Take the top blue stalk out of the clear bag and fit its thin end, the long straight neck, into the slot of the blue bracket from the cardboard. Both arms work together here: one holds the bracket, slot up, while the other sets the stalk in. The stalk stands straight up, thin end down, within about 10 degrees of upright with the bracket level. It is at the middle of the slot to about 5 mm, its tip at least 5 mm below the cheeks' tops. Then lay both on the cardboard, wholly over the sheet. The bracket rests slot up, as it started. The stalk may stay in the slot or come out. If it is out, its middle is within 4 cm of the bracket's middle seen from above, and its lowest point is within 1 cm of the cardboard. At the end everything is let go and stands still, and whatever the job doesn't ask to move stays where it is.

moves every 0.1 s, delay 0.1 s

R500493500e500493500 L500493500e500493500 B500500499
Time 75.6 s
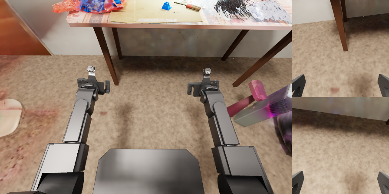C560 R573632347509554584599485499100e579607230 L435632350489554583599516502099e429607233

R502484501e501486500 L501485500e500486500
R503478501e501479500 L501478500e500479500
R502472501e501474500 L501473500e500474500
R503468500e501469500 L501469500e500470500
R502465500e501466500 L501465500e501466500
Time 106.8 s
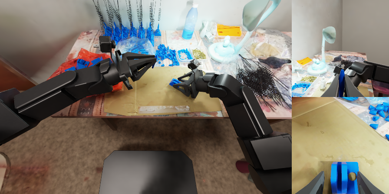C560 R533607329431554547557501582036e601597239 L506559314594476524525499403007e392568269

R500500500500500500460
R500500500500500500471
R500500500500500500482
R500500500500499500482
R500500500500500500482
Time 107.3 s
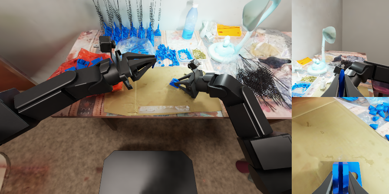C560 R533607329431554547556500583019e601597239 L506559314594476524525499403007e392567269

hold
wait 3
R499487497 L502498501500503500494
R498474496 L504497502501505500494
R496461494501497501490 L505497506500505500494
R497455495503496501490 L506499504499506500494
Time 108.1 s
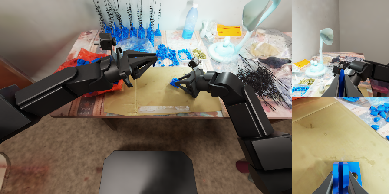C560 R532601327430556545556504583019e602596241 L508557314595476518519500402007e393566272

R500461498504497500490 L505501504499504500494
R499467492502491500490 L506499505499505500494
R496470487501485500490 L508498504499509500494
R497472488503484498490 L512499507500508500494
R497476488502484498490 L514503508499505501494
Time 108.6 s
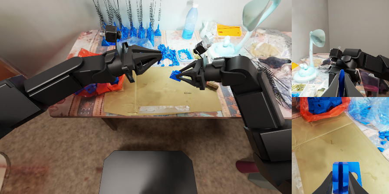C560 R528584322421553530536502593019e606590250 L512556316597475505505501400007e397565278

R496480487501484498490 L514508503498503501494
R498483490501486499490 L511507500
R500489495500491499490 L507506499
R502493496499493498490e515479513 L505505498
R500492495499492499490e515478513 L504506499
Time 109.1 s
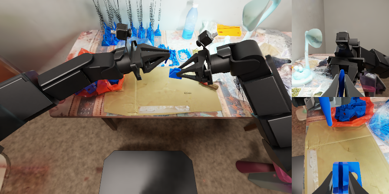C560 R525577316416553513517502599019e610583257 L516557317597475503503500400007e401566282

R504492497500494498490 L504506498
R502493498500495499490 L504506498
R501495496500495499490 L504506498
R503495499 L503505498
R504497500e510487503 L504506498
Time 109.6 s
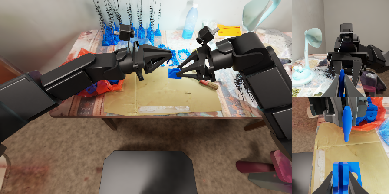C560 R525574315416554506507500600019e614578262 L518557317597475503503501400007e403566282

R504499500e510487502 L506507498
R506500500 L506507497
R503498501 L504505497
R502498500 L501505498
R502499501 L501505498
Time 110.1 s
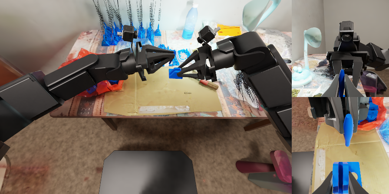C560 R525574314416554505507501600019e615575262 L519558317597475503503501400007e404567283

R502499501 L500505498
L501505498
L500505498
L500504499
L500502499
hold
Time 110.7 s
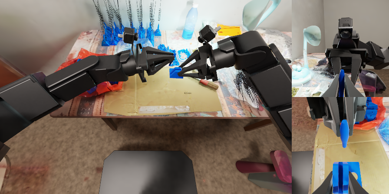C560 R526574315416555506507501600019e616575262 L520559316597476503503500400007e404568282

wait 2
L501501499499500497494
L502503498497500494494
L504506498496500493494
L504505499496500493494
L503504500497499495494
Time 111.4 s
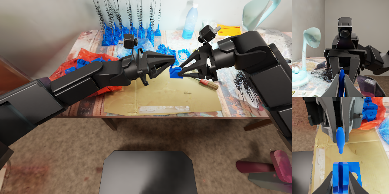C560 R526574315416555506507501600019e616575262 L521561315594466504502494400007e406571281

L501502502498499497494
hold
L499498503
L500497502
L500497502
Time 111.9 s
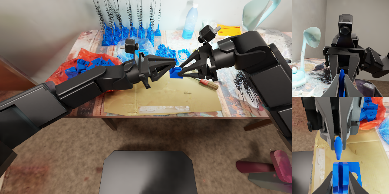C560 R526574315416555506507501600019e616575262 L521562315593465505503493400007e407573280

L500498501
L500498501
L499498501
L499498501
L499498501
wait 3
L502500501
L504500502
L507501501
L508502500
L506503499
L506504499
L507504499
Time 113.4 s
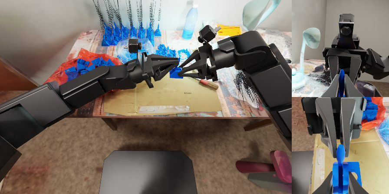C560 R526574315416555506507501600019e616575262 L524562315593464505503493400007e409574281

L506503499
L505505499
L504508499
L504507499
L503510499
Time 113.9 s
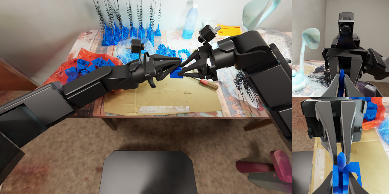C560 R526574315417555506508501600019e616575262 L525562315593463505503494400007e411575282

L502512499
L502512499
L502513499
L502514499
L502513499
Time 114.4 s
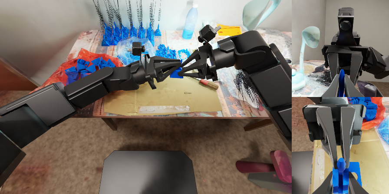C560 R526574315417555506508501600019e616575262 L526565315593463504502494400007e412576282

L501510499
L501507499
L501507499
L501507499
L501507499
L500506499
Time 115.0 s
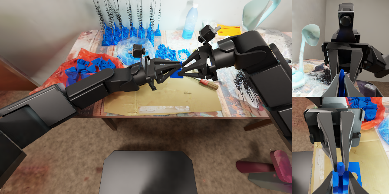C560 R526574315417555506508501600019e616575262 L526566315593463505502494400007e412576281

L500505499
L501505499
L500504499
L500503499
L500503499
L500503499
L500503499
L500500500
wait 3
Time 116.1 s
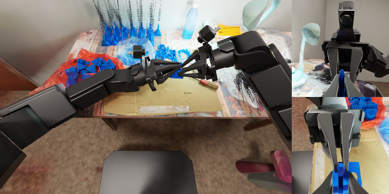C560 R526574315417555506508501600019e616575262 L526567315593464505503493400007e412576281

L500499500500500500518
L500499500500500500518
L500499500500500499514
L500498497
L500498497
L500498497
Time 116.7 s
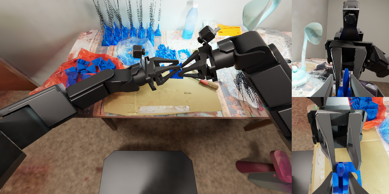C560 R526574315417555505507501600019e616575262 L526567316593464506504493400023e410575280

L501498497
L501498498
L500498498
L486497497
L472496497
L460492500
L458483502
L464479501502499498500
R503507504500504500490 L479481503502499498500
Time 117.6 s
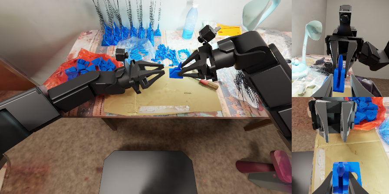C560 R525574315416554506507501600019e616576261 L511568314594467505502491400023e401572276

R504514508500509500490 L492485503502499498500
R506522509498513501490 L498485503502499497500e500501499
R504527507498514501490 L499485503502499497500
R503527508499515501490 L499485503502499496500
R502525509499515502490 L500486502502500497500
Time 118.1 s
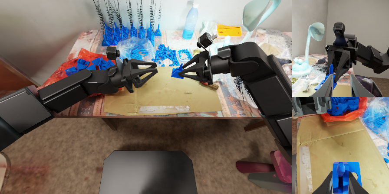C560 R530583322421555527531499595019e614582254 L508568314594467506503492400023e398570274

R503526508499515502490 L500489502
R503527508499516502490 L500492501
R502528506499512502490 L500495501
R500527503499507502490e492511486 L500497501
R502526504498506501490 L500498501
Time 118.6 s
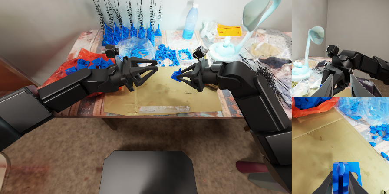C560 R532594328428552546553498585019e609590245 L508566314593465506503492400023e398571274

R502526503497504500490 L500498501
R499524500497501500490
R499520499
R499518498
R498515497
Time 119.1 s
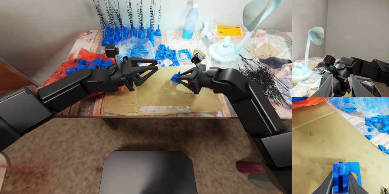C560 R534601330430553549556498583019e608591243 L508565314593465506503492400023e398571274

R497515496
R497515497
R497517496
R497518496
R496516495497500500490
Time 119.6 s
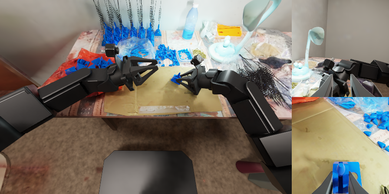C560 R535604331430553549557498582019e608591243 L508565315593465506503492400023e398570274

R495513495497500500490
R494510494
R495509494
R495509494
R495509495
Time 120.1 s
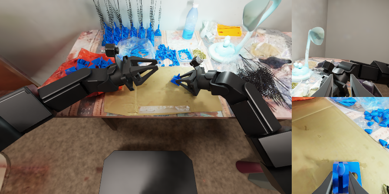C560 R534605330430553549557499582019e607592242 L508565315593465506503492400023e398570274

R496507496
R498503498
hold
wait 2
R500501500500500500527
R500500500500500500527
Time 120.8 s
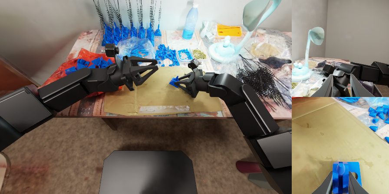C560 R533607330430553548556500583022e607592242 L508565315593465506503492400023e398570274

R500500500500500500522
R499499499500499500505
hold
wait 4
R511495494
R521490487
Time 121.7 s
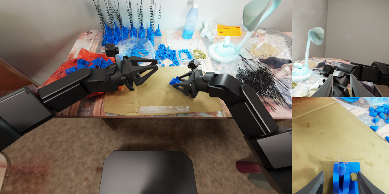C560 R533607329429553547556501583045e609591240 L508565315593465506503492400023e398570274

R533480481
R538469481
R535459483503501498500
R531456483
R520471490503500499500
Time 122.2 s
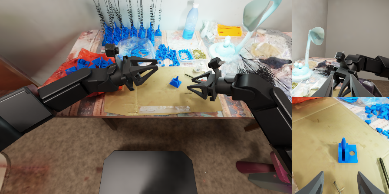C560 R548593319430554546556502583045e619584233 L508565315593465506503492400023e398570274

R509487496503500499500
R502496499
R502497500
R502496501
R502496500
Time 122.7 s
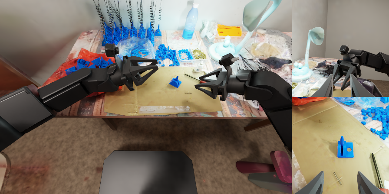C560 R549592318430554547556501583045e622581231 L508565315593465506503492400023e398570274

R502496500
R501497499
hold
hold
hold
